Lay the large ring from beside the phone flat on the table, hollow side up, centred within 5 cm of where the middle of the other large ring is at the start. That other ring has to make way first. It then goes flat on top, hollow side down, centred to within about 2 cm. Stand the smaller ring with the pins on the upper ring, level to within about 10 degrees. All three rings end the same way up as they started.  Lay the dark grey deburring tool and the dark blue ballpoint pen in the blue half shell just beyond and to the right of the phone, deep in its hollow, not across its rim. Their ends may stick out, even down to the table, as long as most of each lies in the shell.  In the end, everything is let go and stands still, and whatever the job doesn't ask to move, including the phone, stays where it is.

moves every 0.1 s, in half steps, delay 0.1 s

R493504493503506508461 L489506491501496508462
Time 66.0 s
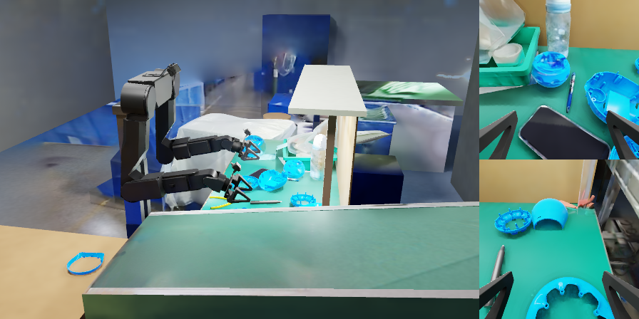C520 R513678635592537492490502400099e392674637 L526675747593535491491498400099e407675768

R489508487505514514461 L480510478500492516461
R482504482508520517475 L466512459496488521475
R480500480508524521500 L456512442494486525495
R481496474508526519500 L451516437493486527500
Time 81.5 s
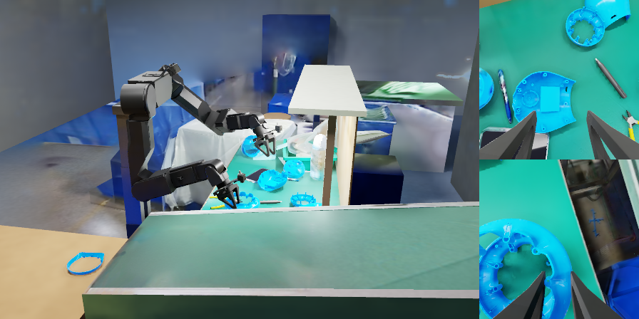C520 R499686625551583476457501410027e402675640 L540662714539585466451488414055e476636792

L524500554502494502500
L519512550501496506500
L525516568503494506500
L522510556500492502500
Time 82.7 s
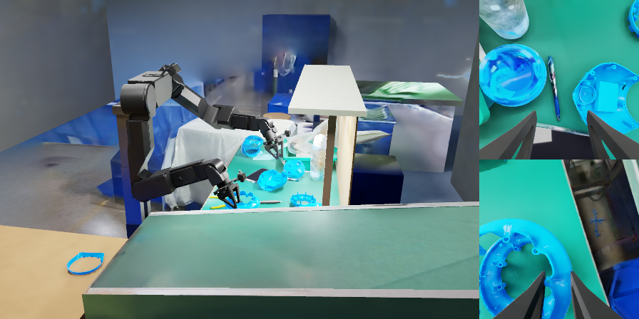C520 R499686626551583477457501410027e402675639 L551677739540587470457489410055e471633803

L488574499501498506500
L483558488499500508500
L482550480499504506500
L488544483
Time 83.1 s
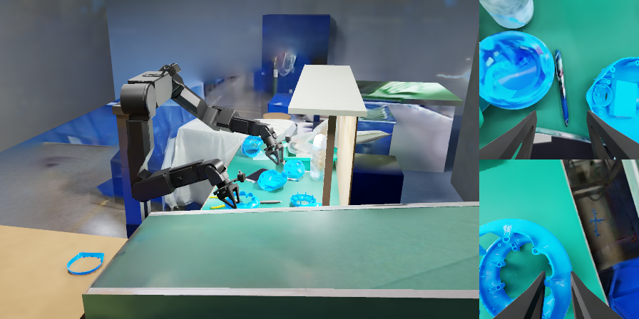C520 R499686625551583477457501410027e402675639 L552685741540587471459489410055e470634802

L482550486
L480550486501502506500
L480548484501502506500
L484540483
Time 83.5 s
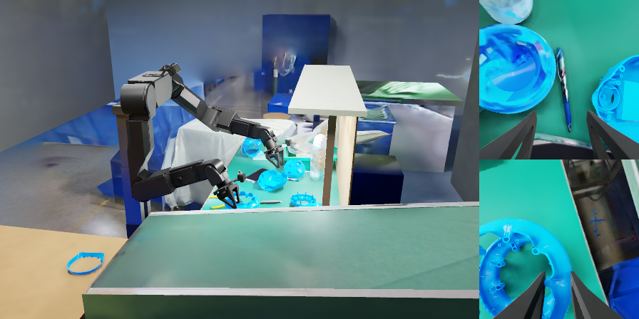C520 R499686625551583477457501410027e402675639 L552690742540587471459489409055e470635801

L484536482
L482538484
L482538482498502504500
L482532482
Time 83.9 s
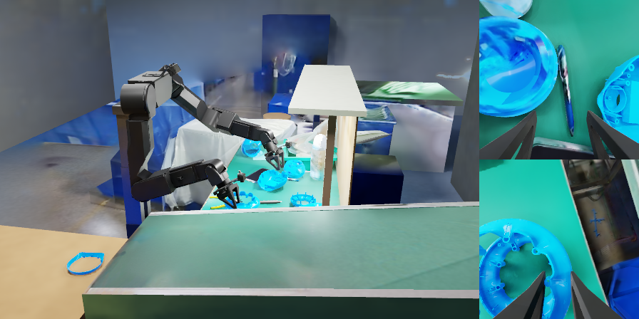C520 R499687625551583477457501410027e402675639 L552692742540587471459489409055e470636800

L482526482499504506500
L482522482498504504500
L484520482
L482520480
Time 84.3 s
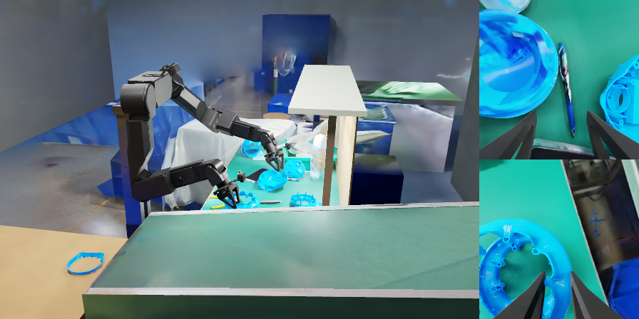C520 R499687625551583477457501410027e402675639 L552693742540587471459489410055e470637800

L482520480
L486516483
L493506491
hold
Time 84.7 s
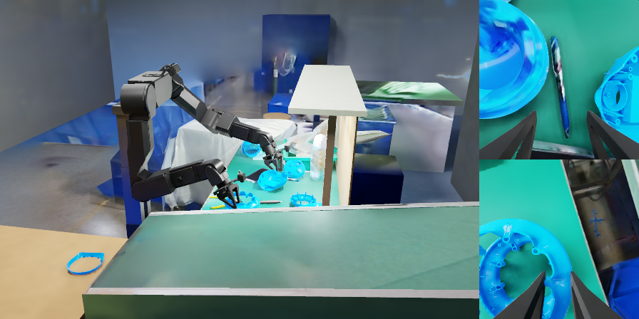C520 R499687625551583477457501410027e402675639 L550695740538587470458487410055e470638799

hold
hold
R500508500 L498512498500500500475
R500518500 L495520494500500500475
R498526500 L494530497502500502486
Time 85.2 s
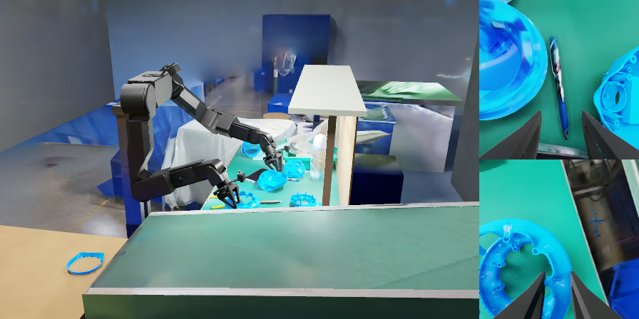C520 R499687625552582477457502410027e401675639 L550697739539587469458487410029e469638799

R496534500 L494532501
R496532500 L498528504
R496522500 L499518506
R498518502 L500508504
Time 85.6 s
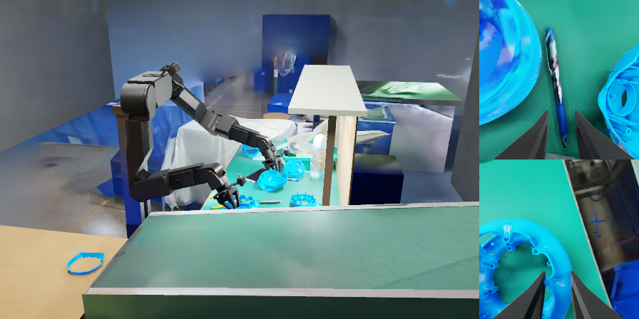C520 R499691625551583477457501409027e400675639 L549701739538587470458487410029e469639797

R500518502 L500504504
R498524502 L500504504
R496524502502502500490 L500502504
R496524502
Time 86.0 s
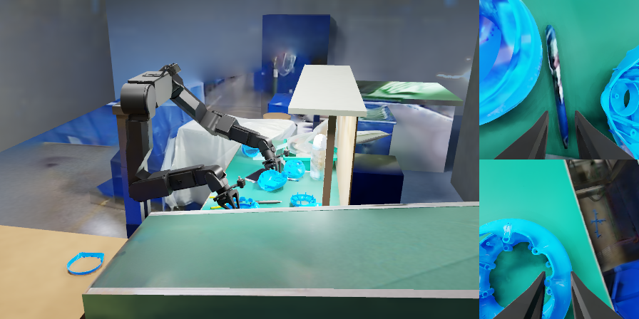C520 R499694625553582477457501410027e399675639 L549701739538588470458488410029e469640797

R496518502e498500496
R498510502e501500494
R500506504
R500504502
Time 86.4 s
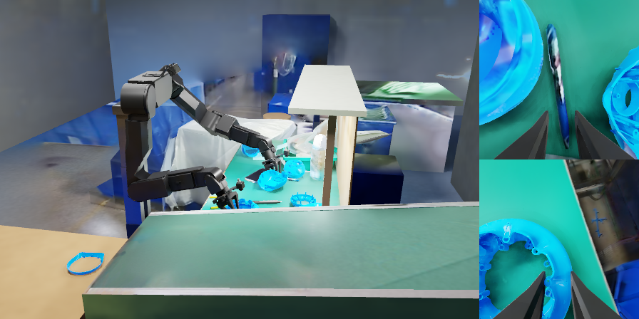C520 R499695625552582477456502410027e398675639 L549701739538588470458488410029e469640797

R500506502
R500504502
R500504502
hold
hold
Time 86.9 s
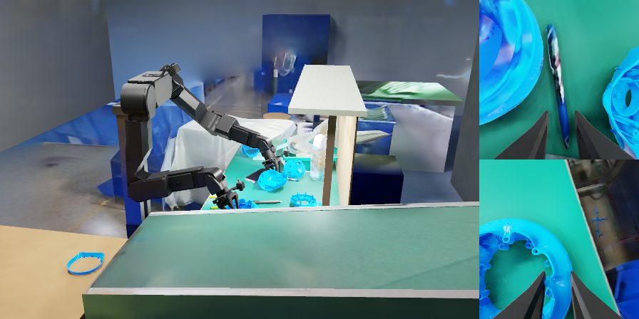C520 R499695625552582477457502410027e398675639 L549701739538588470458488410029e469640797

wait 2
R500500500500500500534 L500500500500500500472
R500500500500500500534 L500500500500500500472
R500500500500500500529 L500500500500500500485
R500500500500500500509 L500500500500500500494
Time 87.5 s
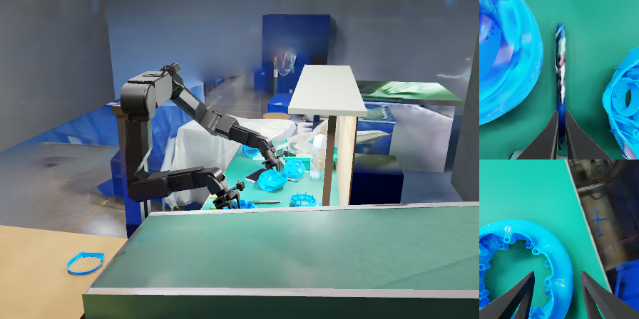C520 R499695625552582477457502410059e398675639 L549702739538588470458488410008e469640797

L500500500500500500494
L500500500500500500494
hold
R500482500 L500482500
R500466500 L500464500
R510434503498498498500 L504434498
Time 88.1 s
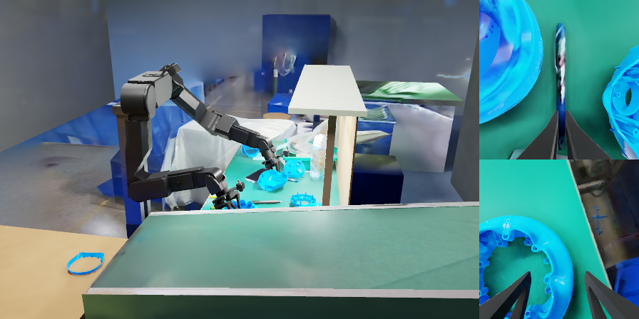C520 R497696626549585478457502410059e399675639 L548701739536589471458488410008e469639798

R517408506495496494500 L508412499497506494494
R543412526497488492500 L514404495499516490494
R553438545500482498500 L517408492501522488494
R549460547500482500500 L513426491499520490494
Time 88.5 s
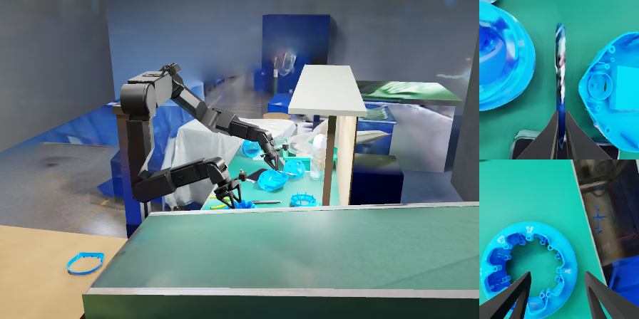C520 R501684631548586482464501407059e406675637 L547689737534589469449490414008e470635801

R547476550500482502500 L509446491499520492494
R548494555501480508500 L505460491503522494494
R552496561501478508500 L505462493503522494494
R555494567503480508500 L507466493503522494494
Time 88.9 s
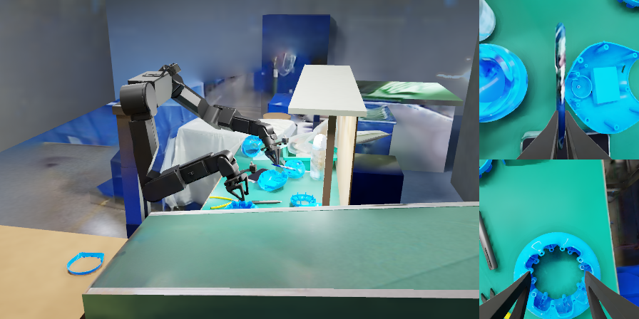C520 R510682639546588487477497403059e417673637 L547682734531588464435492424008e473631802

R554494573505478510500 L508470497503522494494
R554494573505478508500 L508474495503522494494
R553498569505480508500 L510480501503520494494e510484501
R549504571505478510500 L510482501503522494494
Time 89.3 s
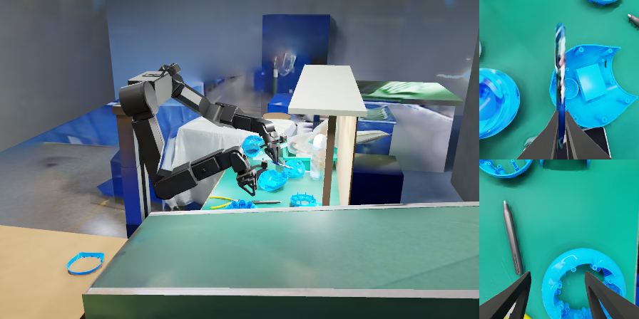C520 R519682651541591494492497400059e428671638 L545679730527588460422496438008e475628802

R547504568505480510500 L512482499503520494494
R544516562505482508500e556478498 L513476493503522492494
R544530560503484508500e554478497 L511480489503526492494
R532530539497486506500 L509486489504520496494
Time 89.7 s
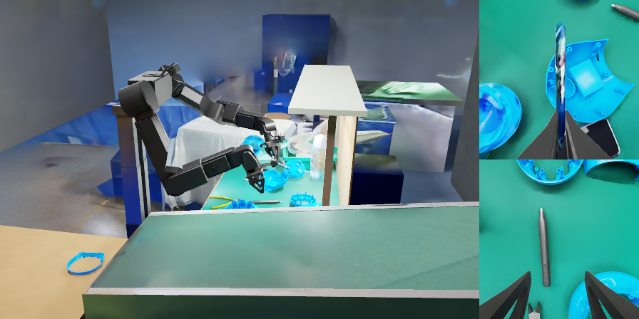C520 R527686665536593502507500400059e437668640 L545678729522588458411500454008e478625801

R522544522501494506500 L509488485504520496494
R518556522 L506486475503530494494
R510544519 L508486481501520494494
R504516522e512494495 L512486483501520494494
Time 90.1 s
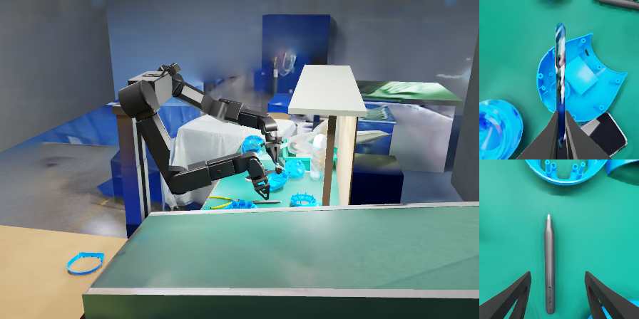C520 R530696665533594502508499400059e440667640 L545677726517588457405503469008e481622798

R506494521e513492491 L504490479503532494494
R509488507 L509488473503534492494
R511488493 L509486471503534492494
R510488495 L508490475505532493494
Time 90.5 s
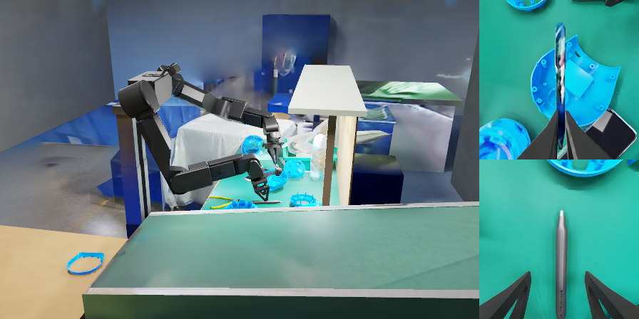C520 R529697668533594503509500400059e441666639 L543678723510589456400508494008e486618794

R510488499 L508490475505532493494
R508490499e511492485 L505490471503534494494
R504494500e508492483 L507490471503534492494
R502498496 L507492469503534494494
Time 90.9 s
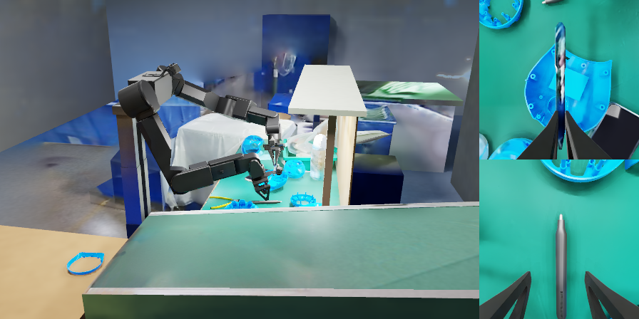C520 R530696668533594504509501400059e442665638 L543679719503591458403512521008e491614787

L503492468503534494494
L506488475502520496494
L504492479500510498494
Re507494485 L507500485500508496494
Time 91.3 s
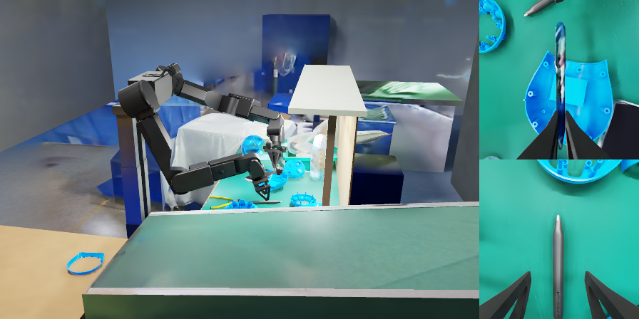C520 R530696668534594504509501400059e442665637 L542680715498592460408514537008e494611781

Re508492483 L504502483500508496494
R502498496 L504496479500510498494
R504496496 L506496483500510496494
L508494481500508496494
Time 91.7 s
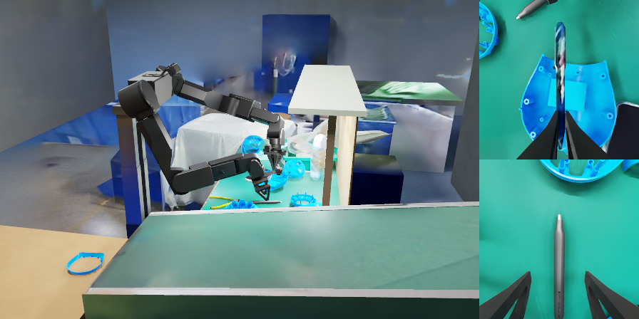C520 R530696668534594503509500400059e443664636 L542683714496592461411514542008e495611778

L505496485500506498494
L505492487
L507488491e507482493
L509486493e506480497
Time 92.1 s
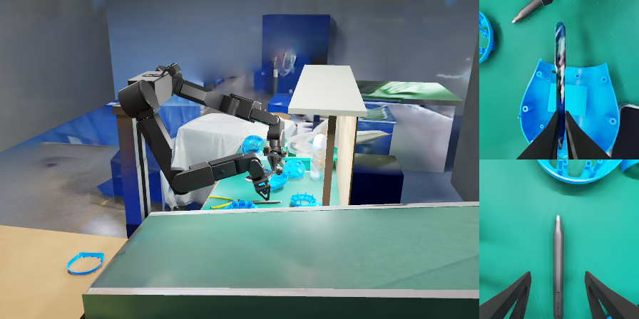C520 R530696668534594503509500400059e443664635 L541685712494592461412514545008e496610776

L510484499
L510486499
L510486499
L508488497
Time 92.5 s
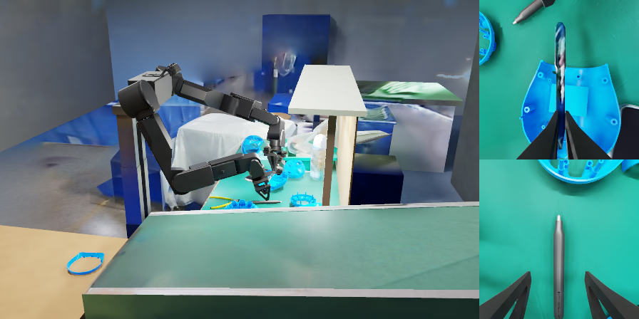C520 R530696668534594504509500400059e443664635 L542684712495592461412514545008e497608776

L506492497
hold
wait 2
R500506500 L502508502
R500512500 L504518504
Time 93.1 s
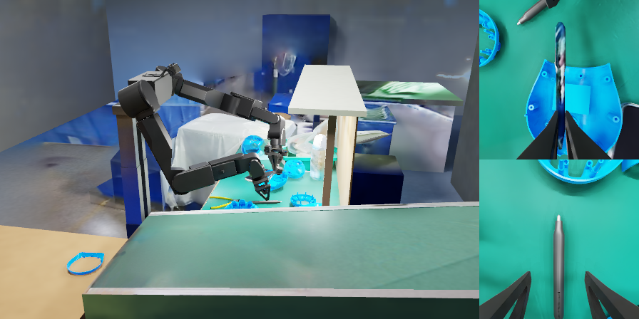C520 R531696668535594504509501400059e443664635 L543683712496591460412515544008e497608775

R498522500 L503532510504498500494
R496530498 L501538506
R492530499 L494532501
R490528501 L490534501
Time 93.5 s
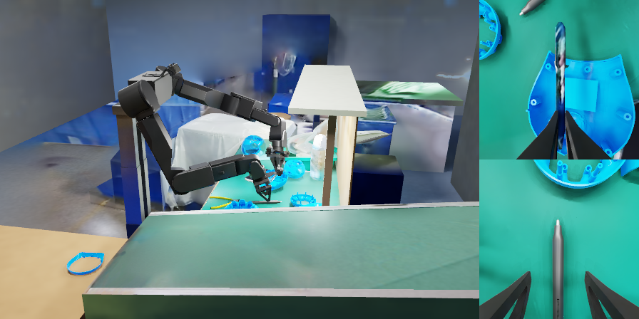C520 R532698668536593504509500400059e443664635 L545686714498592461411516543008e497608774

R492528501 L490536503500500504494
R490530503e499498494 L488538503
R490526503e501498492 L486534503
R490520497 L486532501
